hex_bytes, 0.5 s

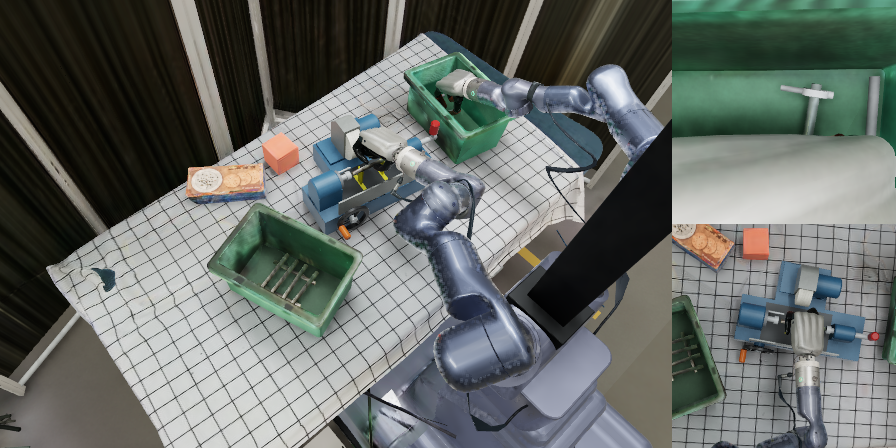R 327 1030 1029, -14 98 -11, -49 3 87, 20, tips -12 96 115, -28 115 142, -27 72 89, -41 85 76, -54 84 63. L 94 946 769, -13 98 17, -43 -21 88, 24, tips 1 99 112, 18 122 136, 22 85 85, 38 88 75, 62 88 84. Camera 1081, 0 85 53, 100 0 0

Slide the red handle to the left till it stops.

9036B156588078A841B427FD7FA80C7FF81980A800800800800800800800800800873706734865998A5EAF1800800800800800800800800800800800800800800800
